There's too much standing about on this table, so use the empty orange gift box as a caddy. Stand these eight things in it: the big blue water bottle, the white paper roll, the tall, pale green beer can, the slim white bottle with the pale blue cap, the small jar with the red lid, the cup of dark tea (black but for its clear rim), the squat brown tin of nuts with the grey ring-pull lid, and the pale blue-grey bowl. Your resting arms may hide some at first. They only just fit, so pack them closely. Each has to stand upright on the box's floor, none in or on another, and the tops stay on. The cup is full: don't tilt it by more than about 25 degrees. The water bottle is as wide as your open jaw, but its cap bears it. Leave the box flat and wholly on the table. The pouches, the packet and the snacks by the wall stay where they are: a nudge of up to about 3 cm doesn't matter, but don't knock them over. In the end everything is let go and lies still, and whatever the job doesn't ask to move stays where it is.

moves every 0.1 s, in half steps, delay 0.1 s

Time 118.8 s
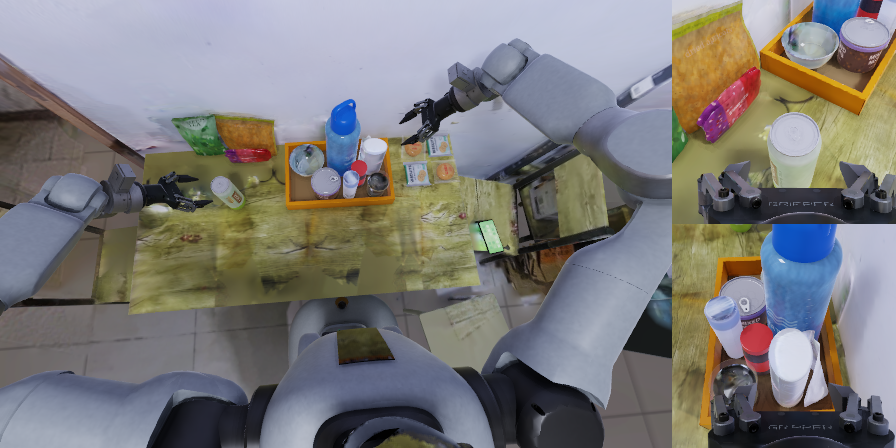C575 R554681366438579500499500600069e610581290 L409694329552575541559503419086e375586227

hold
L514524512500498500500
L527542520
L526538514
L518530515
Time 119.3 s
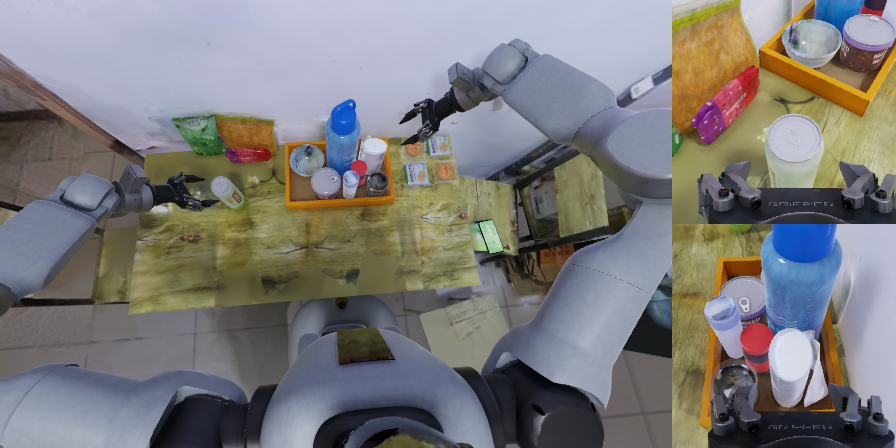C575 R554681366438579500499500600069e610581290 L412700331552575541560503420086e376586231

L516526518
L516524516
L512520512
L509516509
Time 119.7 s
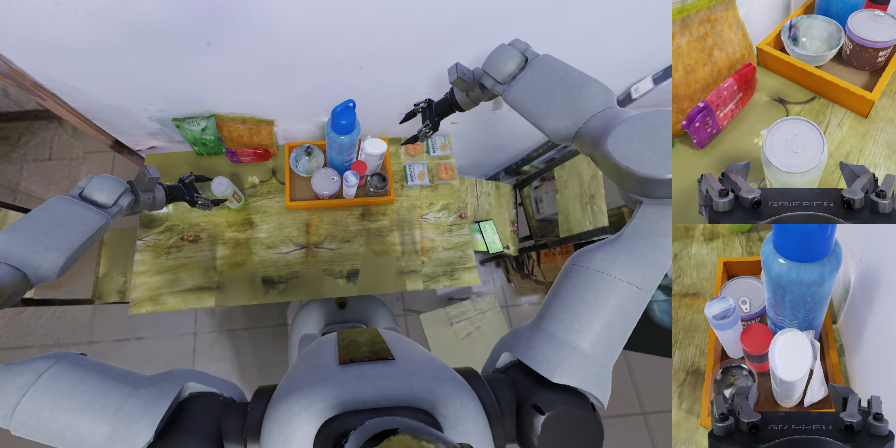C575 R554681366438579500499500600069e610581290 L416705333552575541559503420086e378587237

L507512509
L505508511
L505508509
L505508509
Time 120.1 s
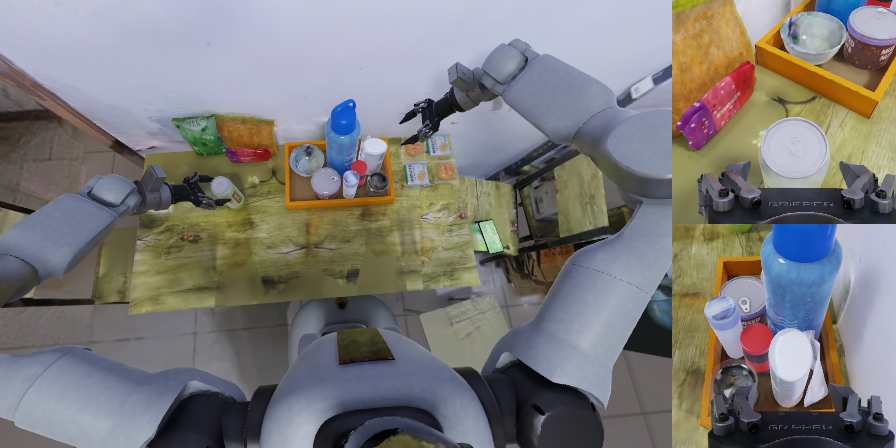C575 R554681366438579500499500600069e610581290 L418707334552575541559503420086e379587240

L507508507
L505506509
L503502506502500500460
L499500504502498500460
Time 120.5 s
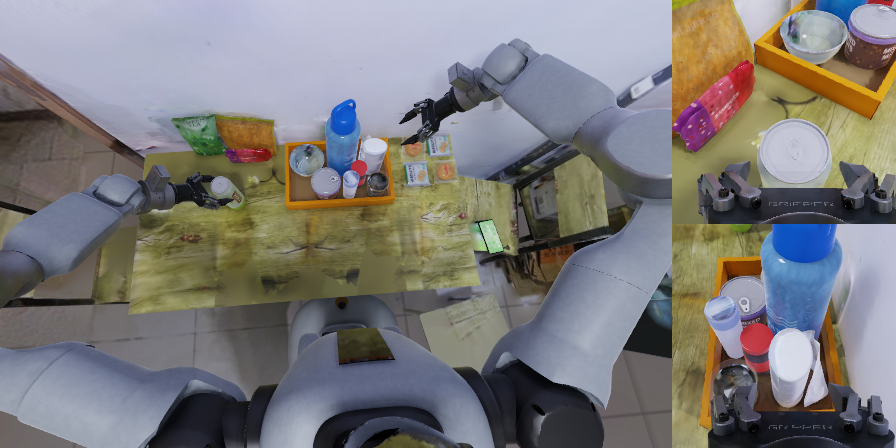C575 R554681366438579500499500600069e610581290 L419709335552575541559503420081e380588242

L500498502500498500460
L500498502500500500474
L500498502500500500474
L500498502500500500474
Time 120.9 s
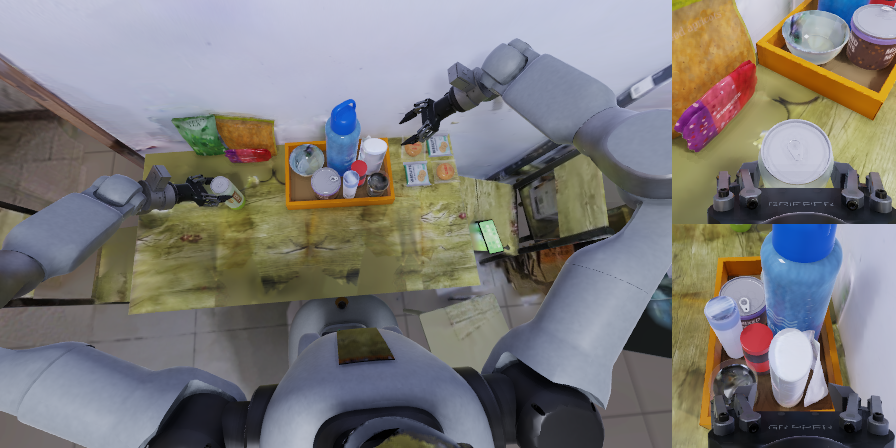C575 R554681366438579500499500600069e610581290 L419709336551575541560503420064e380588242

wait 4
L504488503
L508476503
L527464506502498498490
L544460506502496498490
L564462507502494498490
